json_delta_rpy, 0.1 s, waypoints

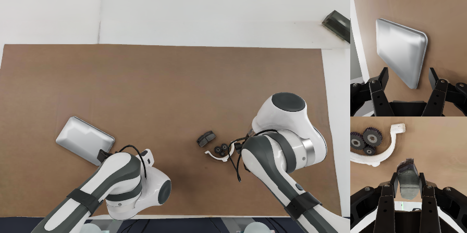R 418 -298 88, -42 -10 -90, 17 -99 3, 35. L 407 280 56, 26 74 -62, -17 -60 -78, 70. Camera 472 11 764, 13 -2 -99, 1 -100 2

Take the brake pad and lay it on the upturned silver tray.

{"right": {"position": {"x": 10.6, "y": 36.3, "z": 9.7}, "rotation": {"roll": 1.6, "pitch": 2.0, "yaw": -9.8}, "grip": 0.00}, "left": {"position": {"x": 4.4, "y": -15.3, "z": 15.9}, "rotation": {"roll": -6.2, "pitch": 0.7, "yaw": 8.9}, "grip": 0.79}}
